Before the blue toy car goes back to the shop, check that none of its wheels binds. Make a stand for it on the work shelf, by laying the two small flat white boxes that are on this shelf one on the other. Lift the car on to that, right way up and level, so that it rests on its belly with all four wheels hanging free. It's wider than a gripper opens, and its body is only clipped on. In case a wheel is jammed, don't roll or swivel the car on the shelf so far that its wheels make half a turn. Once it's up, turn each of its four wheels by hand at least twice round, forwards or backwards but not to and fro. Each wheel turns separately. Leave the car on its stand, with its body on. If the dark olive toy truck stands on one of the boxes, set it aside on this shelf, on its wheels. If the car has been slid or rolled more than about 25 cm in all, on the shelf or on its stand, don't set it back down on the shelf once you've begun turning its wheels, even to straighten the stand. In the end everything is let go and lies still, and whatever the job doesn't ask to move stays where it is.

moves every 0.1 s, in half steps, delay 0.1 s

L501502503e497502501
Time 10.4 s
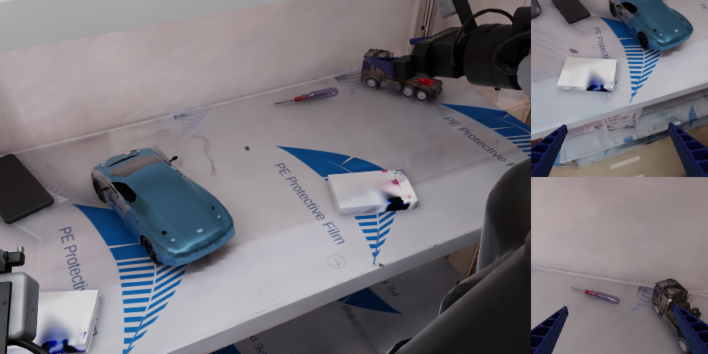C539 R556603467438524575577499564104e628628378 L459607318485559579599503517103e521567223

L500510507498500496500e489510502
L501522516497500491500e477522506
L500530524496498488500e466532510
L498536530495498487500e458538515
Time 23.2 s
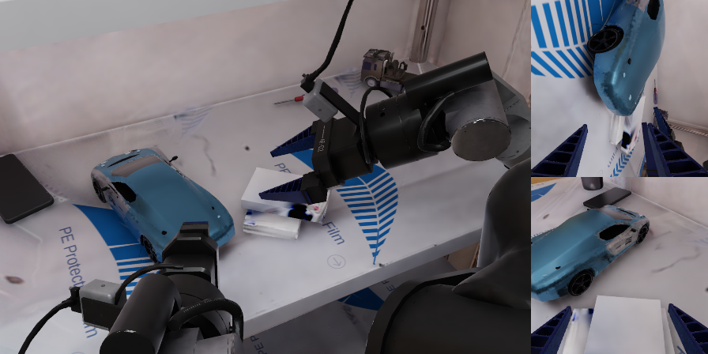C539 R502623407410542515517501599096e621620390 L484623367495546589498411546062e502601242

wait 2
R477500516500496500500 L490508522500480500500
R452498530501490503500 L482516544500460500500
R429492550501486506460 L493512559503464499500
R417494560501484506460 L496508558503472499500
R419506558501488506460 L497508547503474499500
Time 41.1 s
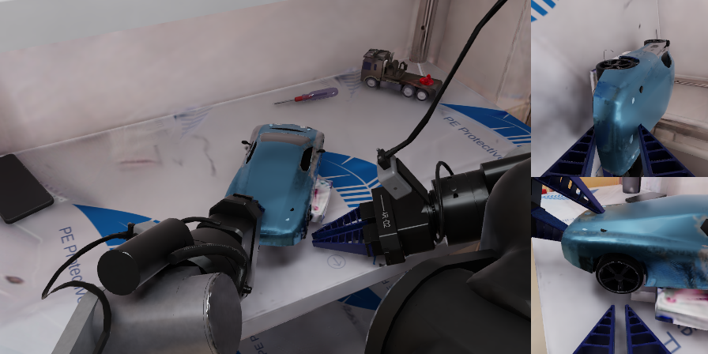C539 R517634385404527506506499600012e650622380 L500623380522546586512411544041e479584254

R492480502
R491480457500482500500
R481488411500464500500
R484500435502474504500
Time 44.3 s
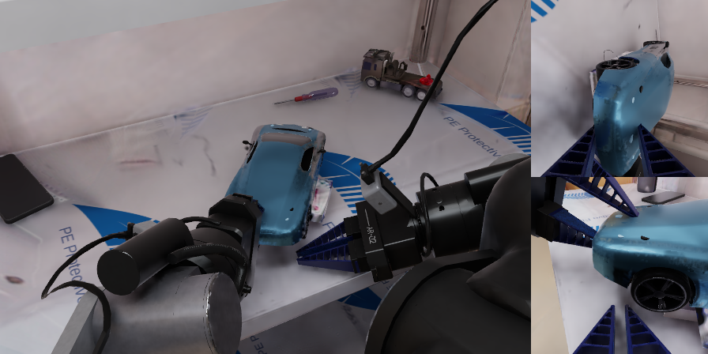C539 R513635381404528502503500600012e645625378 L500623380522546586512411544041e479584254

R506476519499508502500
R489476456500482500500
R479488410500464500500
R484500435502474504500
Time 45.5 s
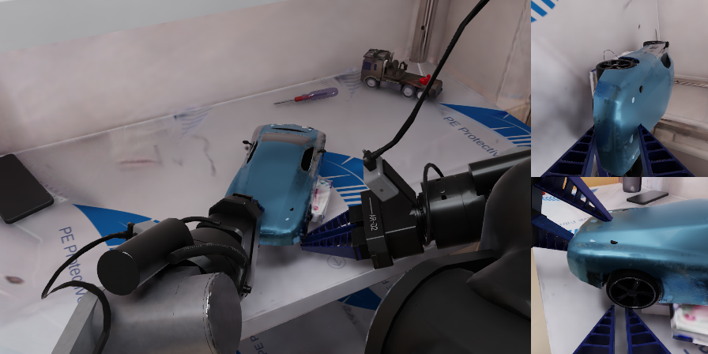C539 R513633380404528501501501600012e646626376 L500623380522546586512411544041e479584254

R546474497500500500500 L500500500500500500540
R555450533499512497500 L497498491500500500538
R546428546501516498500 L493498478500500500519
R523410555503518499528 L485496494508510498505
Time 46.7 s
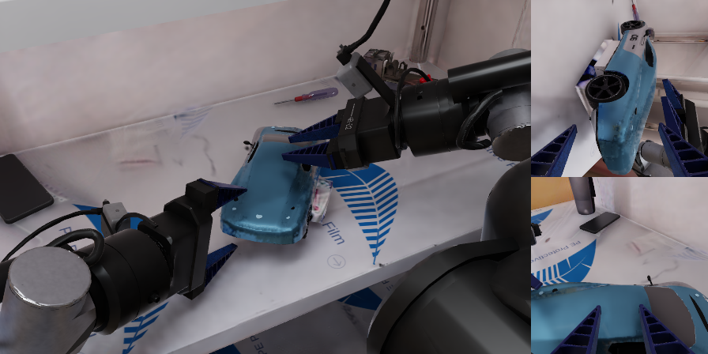C539 R508610406409533524526500597039e625620391 L494622383555528579517404522084e480602269

R493528507 L490498508
R500520500 L496498502
R502510501 L498498503
R502510501 L498498503
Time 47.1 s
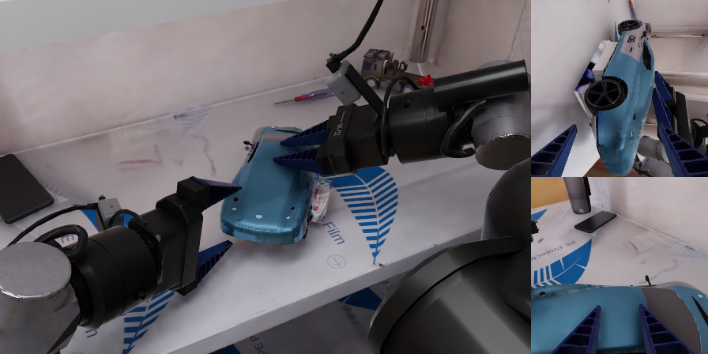C539 R506613408409533525527500596039e625621389 L492622384558526577516404521084e479603273

R502510501 L498498503
R502510501
R502510501
R502508501
R502508501
R502508501
R502508501
R502508501
R502508501
R502508501
R502506501 L506510548
R502506501 L512520596500502500500
R502506501 L513506570
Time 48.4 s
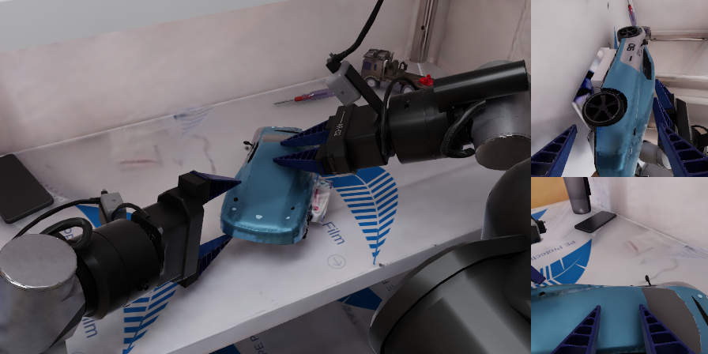C539 R506613408409533525527500596039e625621389 L493623390557526578516403520084e479604277

R502506501 L502488521
R502506501 L488476455
R502506501 L479464408
R502506501 L485484434
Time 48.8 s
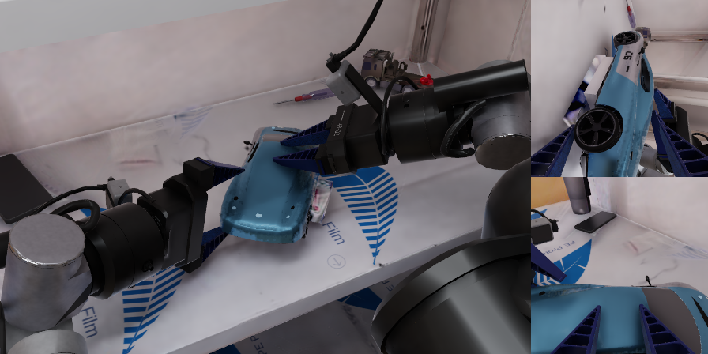C539 R506613408409533525527500596040e625621389 L492621390558526577516403521085e478604281

R502506501 L496516478
R502506501 L512532542
R502506501 L521534590
R502506501 L519506567
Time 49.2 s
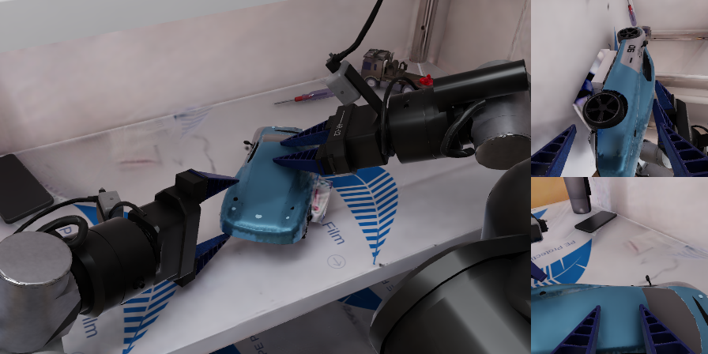C539 R506613408409533525527500596040e625621389 L492623391558526577516403520085e478604278

R502506501 L505488521
R502504501 L487478452
R502504501 L479466408
R502506501 L485484434
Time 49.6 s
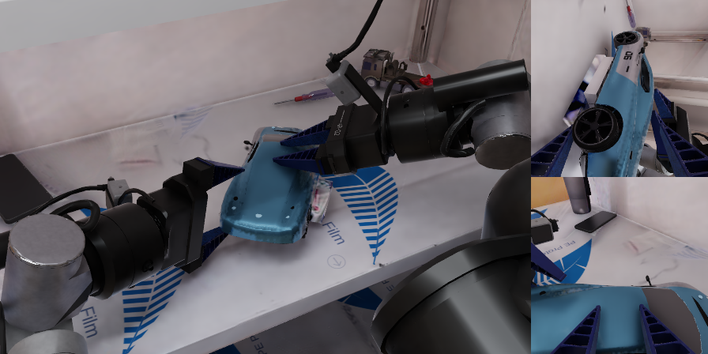C539 R506613408409533525527500596040e625621389 L492621390558526577516403521086e478604281

R502506501 L498516479
R502506501 L515530542
R502506501 L520534587
R502504501 L518508566
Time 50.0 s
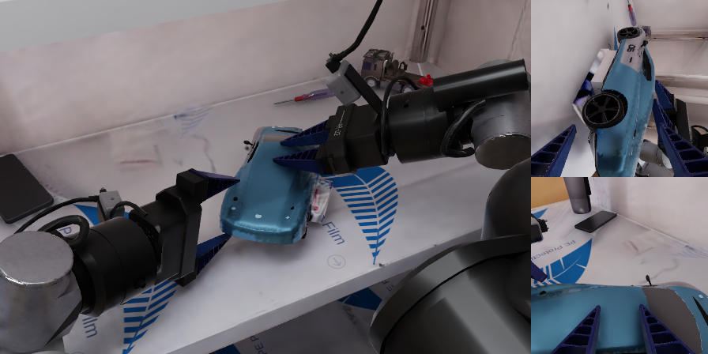C539 R506613408409533525527500596040e625621389 L492623391558526577516403520086e478604278

R502504501 L505490521
R502506501 L488478455
R502506501 L479466408
R502506501 L485484434
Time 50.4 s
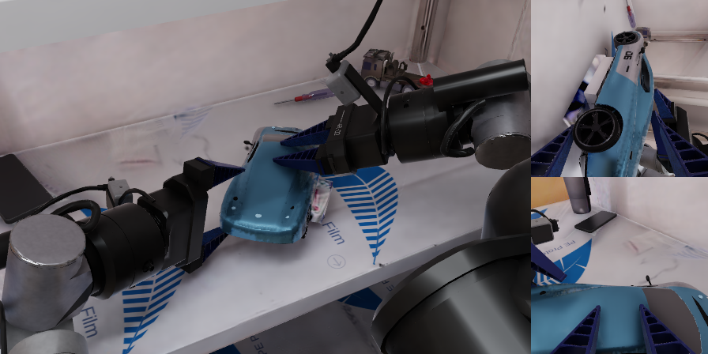C539 R506613408409533525527500596040e625621389 L492621390558526577516403520086e478604281

R502506501 L496516478
R502506501 L512530542
R502504501 L519534589
R502504501 L518508566
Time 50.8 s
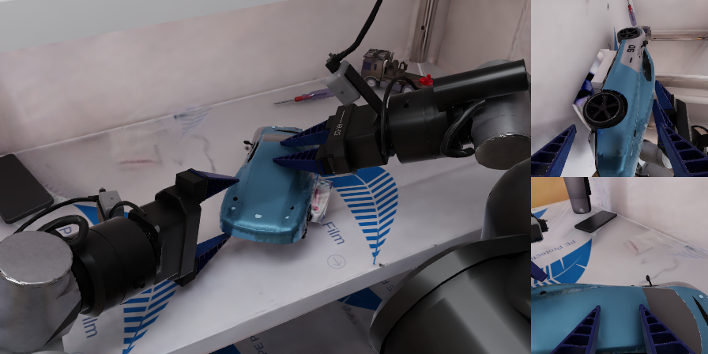C539 R506613408409533525527500596040e625621389 L492623391558526577516403520086e478604278

R502506501 L506490519
R502506501 L489478453
R502504501 L479466408
R502506501 L485484434
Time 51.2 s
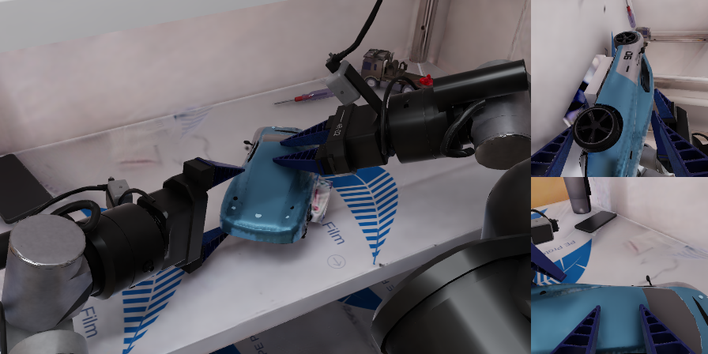C539 R506613408409533525527500596040e625621389 L492621390558526577516403520086e478604281

R502506501 L496516478
R502504501 L515530542
R502504501 L521534590
R502504501 L518508566
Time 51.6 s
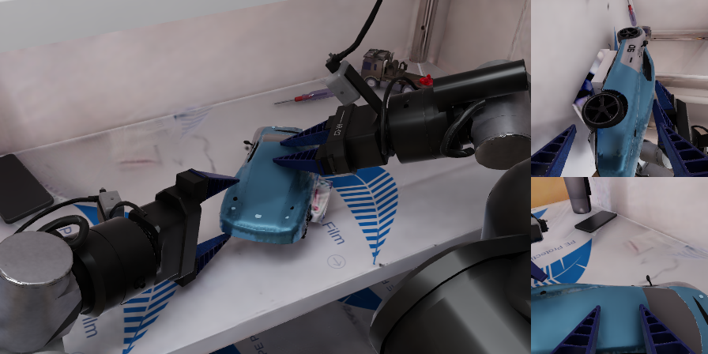C539 R506613408409533525527500596040e625621389 L492623391558526577516403520086e478604278

R502504501 L504490519
R502504501 L487478452
R502504501 L481466409
R502506501 L485484434
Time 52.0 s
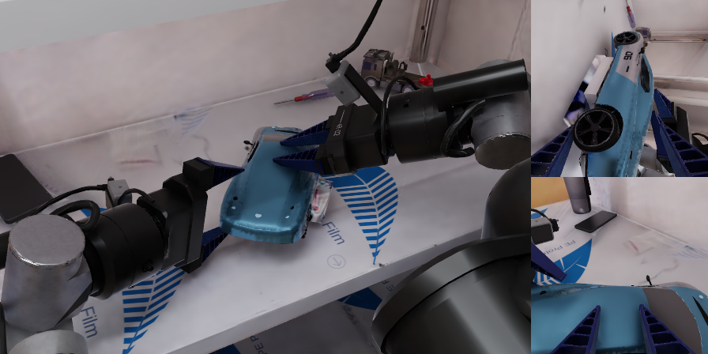C539 R506613408409533525527500596040e625621389 L492621390558526577516403520086e478604281

R502506501 L496516478
R502504501 L513530541
R502504501 L522536588
R502504501 L518508566
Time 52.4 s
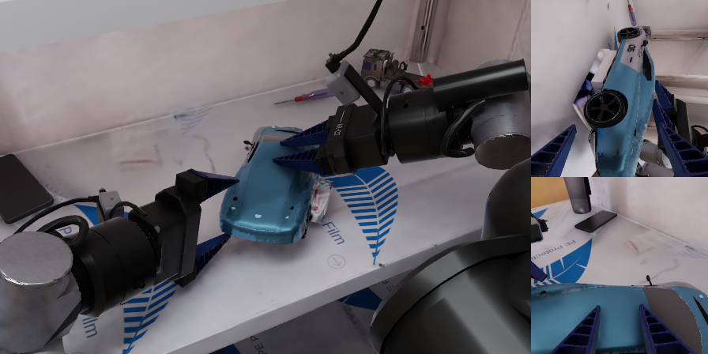C539 R506613408409533525527500596040e625621389 L492623391558526577516403520086e478604278

R502504501 L505488521
R502504501 L488476455
R502504501 L481468409
R502506501 L461478454
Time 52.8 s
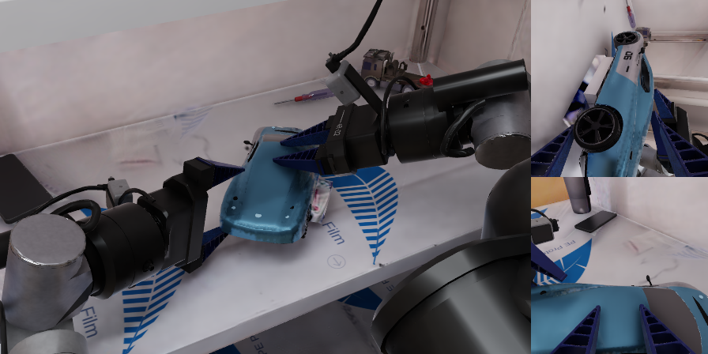C539 R506613408409533525527500596040e625621389 L492621390558526577516403520086e478604282

R502506501 L449502518
R502504501 L470508574496504502500
R502504501 L498510601495508504500
R502504501 L520504611495510504500
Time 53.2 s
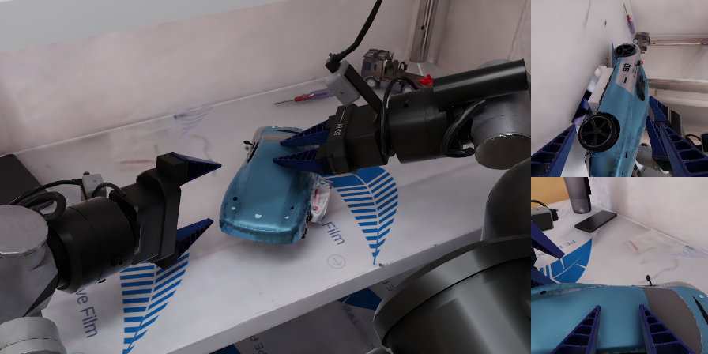C539 R506613408409533525527500596040e625621389 L486620396559527576518404521086e476602289

R502504501 L523504611495508504500
R502504501 L530504604496508502500
R502504501 L534508594496506502500
R502504501 L534512570
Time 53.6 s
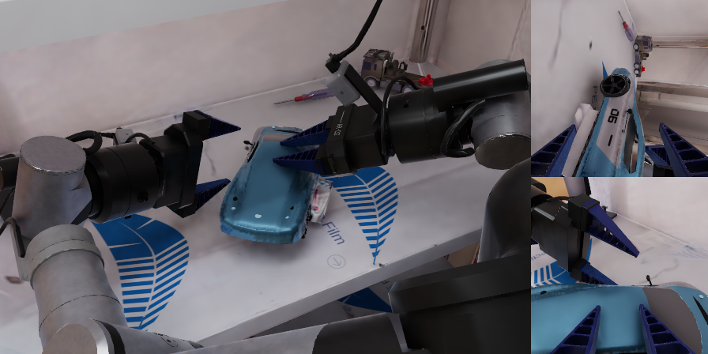C539 R506613408409533525527500596040e625621389 L491621418563530571521405522086e477599312

R502504501 L533512550
R502504501 L517510524
R502504501 L505504506
R502504501 L496502499
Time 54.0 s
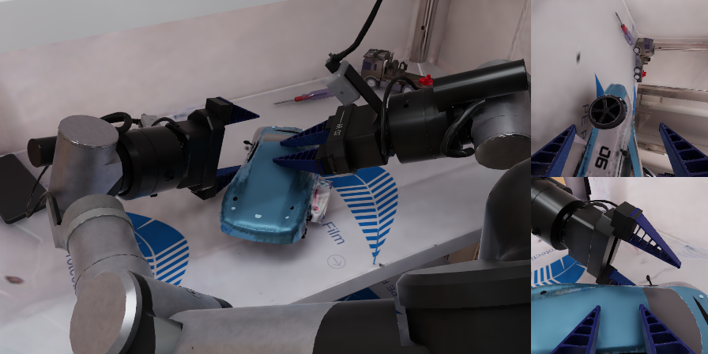C539 R506613408409533525526500596040e625621389 L497623427564531570521405523086e481597322

R502504501 L497504498
R502504501
R502504501
R502504501
R502504501
R502504501
R502504501
R502504501
R502504501
R502504501
R502504501 L530510545500502500500
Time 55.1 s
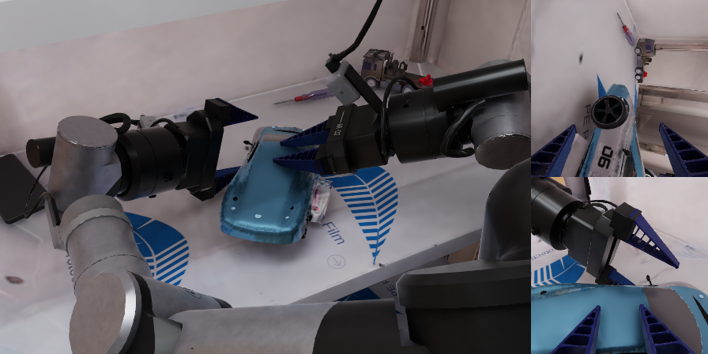C539 R506613408409533525526500596040e625621389 L497623426563532571521405523085e481597323

R502504501 L559520587
R502504501 L550504564
R502504501 L509488518
R502504501 L480478469
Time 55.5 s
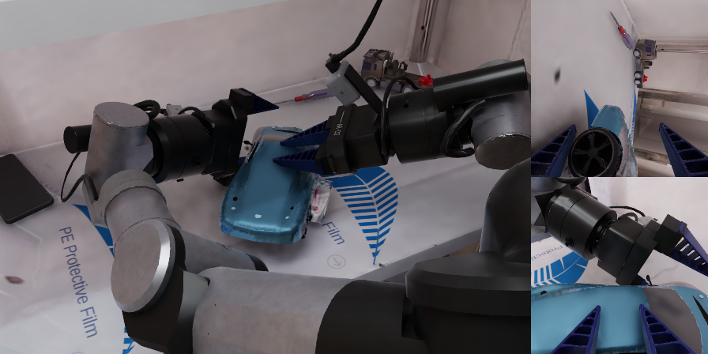C539 R506613408409533525526500596040e625621389 L504625437564532570522405523085e486595331

R502504501 L474470439
R502504501 L474486446
R502504501 L483508469
R502504501 L514522529
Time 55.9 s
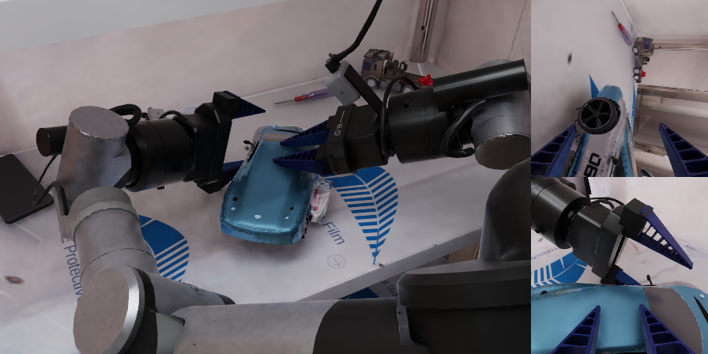C539 R506613408409533525527500596040e625621389 L499622428564532570522405523086e482597324

R502504501 L537524579
R502504501 L539502563
R502504501 L508488520
R502504501 L480478469
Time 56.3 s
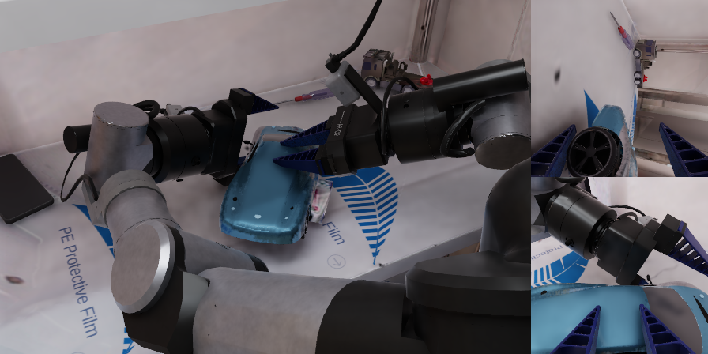C539 R506613408409533525527500596040e625621389 L504625437564532570522405523086e486595331

R502504501 L473470437
R502504501 L474486446
R502504501 L486510468
R502504501 L515524527
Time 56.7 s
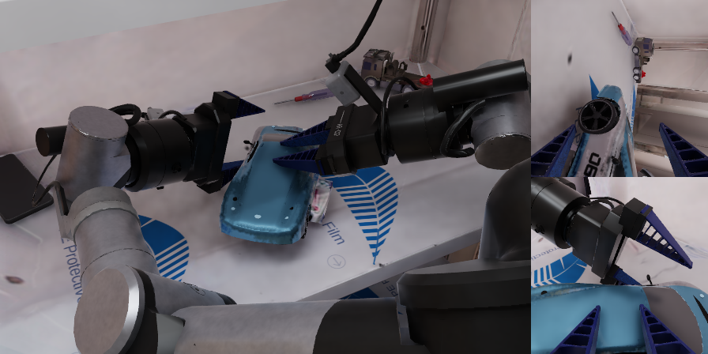C539 R506613408409533525527500596040e625621389 L499622428564532570522405523086e482597324

R502504501 L539522581
R502504501 L539500563
R502504501 L508488520
R502504501 L480478469
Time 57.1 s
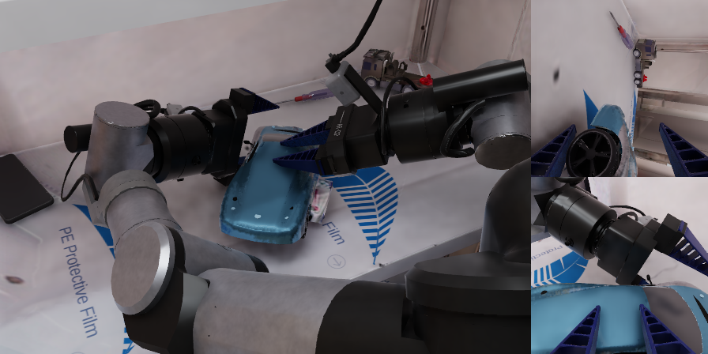C539 R506613408409533525527500596040e625621389 L504625437564532570522405523086e486595331

R502504501 L473468437
R502504501 L472486446
R502504501 L484508470
R502504501 L517524529
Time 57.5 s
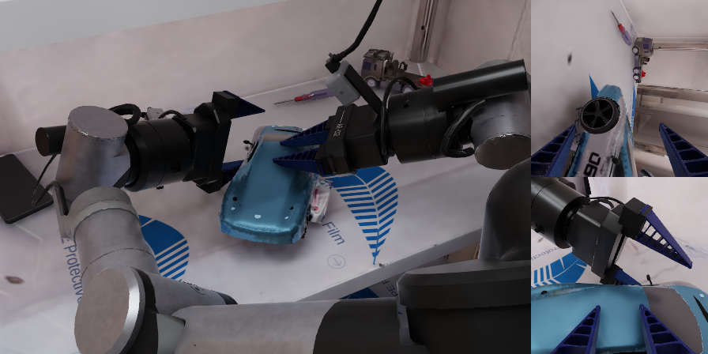C539 R506613408409533525527500596040e625621389 L499622428564532570522405523086e482597324

R502504501 L539524581
R502504501 L539502563
R502504501 L508488520
R502504501 L480478469
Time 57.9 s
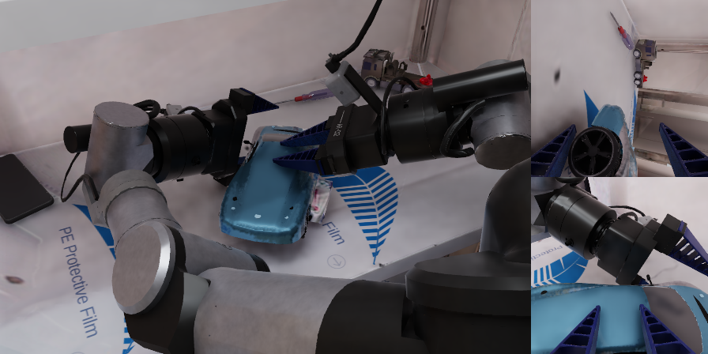C539 R506613408409533525527500596040e625621389 L504625437564532570522405523086e486595332

R502504501 L473470437
R502504501 L473486445
R502504501 L484508467
R502504501 L514522529
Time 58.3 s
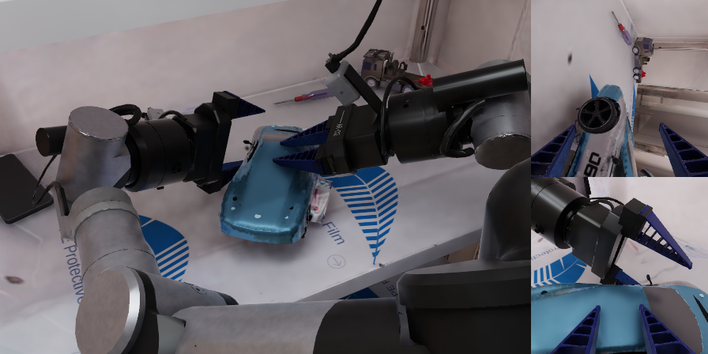C539 R506613408409533525527500596040e625621389 L499622428564532570522405523086e482597324

R502504501 L539522581
R502504501 L540502565
R502504501 L509488518
R502504501 L480478469
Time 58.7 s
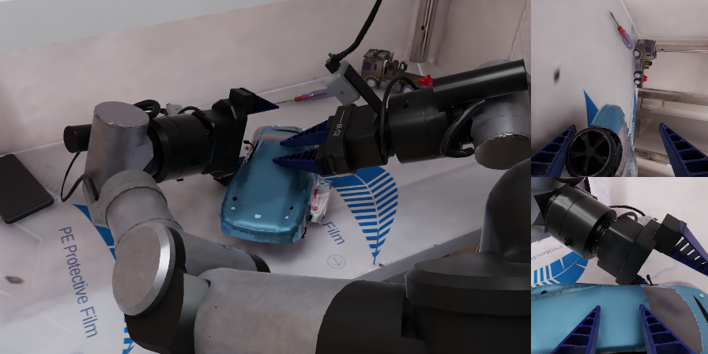C539 R506613408409533525527500596040e625621389 L504625437564532570522405523086e486595332

R502504501 L473470437
R502504501 L472486446
R502504501 L483508469
R502504501 L516524530
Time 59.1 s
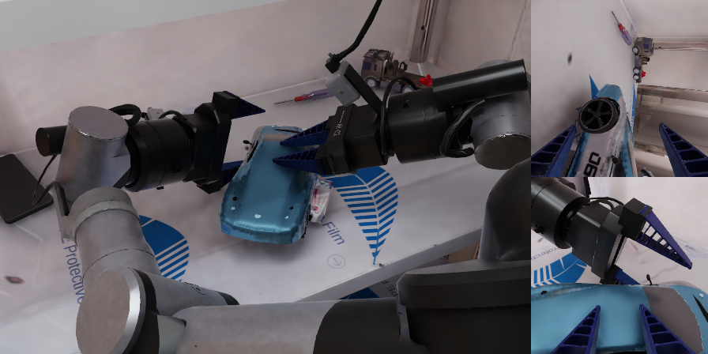C539 R506613408409533525527500596040e625621389 L499622428564532570522405523086e482597324

R502504501 L539524581
R502504501 L539502563
R502504501 L507488517
R502504501 L481478467
